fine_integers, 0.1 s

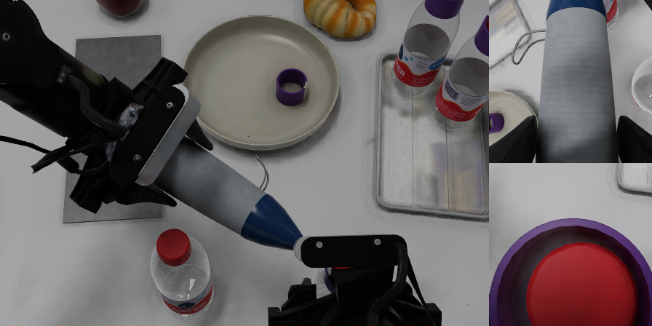R 197 -101 112, 58 9 -81, 18 -98 1, 55. L 270 64 180, 6 -54 -84, -85 41 -32, 54. Camera 30 -34 688, 45 7 -89, 16 -99 0
19737,-10125,11212,-29401,-2686,-9470,5537,27006,6448,18046,13950,-24390,7639,5438

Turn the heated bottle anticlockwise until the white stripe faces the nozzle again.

19672,-10028,11824,-28586,-4865,-9245,3545,27003,6453,18036,13952,-24388,7621,2968
